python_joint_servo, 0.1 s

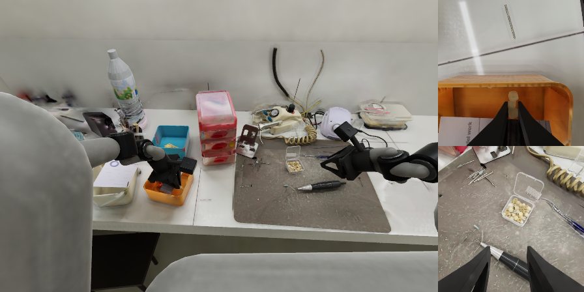R joints 11 85 -3 -126 56 23 -15, 483 -271 141, 56 43 -71, 61 -79 0, 35. L joints -42 49 -62 -82 -5 -2 -58, 466 197 54, -10 -33 -94, -97 26 1, 9. Torso joints 696. Base. Camera 65 60 647, 70 0 -72, -1 -100 -1
right.servo_j([0.186, 1.480, -0.045, -2.206, 0.970, 0.408, -0.268])
right.gripper.move(0.035)
left.servo_j([-0.726, 0.861, -1.081, -1.427, -0.095, -0.043, -1.012])
left.gripper.move(0.009)
torso.move(0.696)
base.move(0.000, 0.000, 0.000)

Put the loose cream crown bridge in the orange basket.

right.gripper.move(0.036)
left.servo_j([-0.717, 0.849, -1.078, -1.414, -0.105, -0.047, -1.007])
left.gripper.move(0.003)
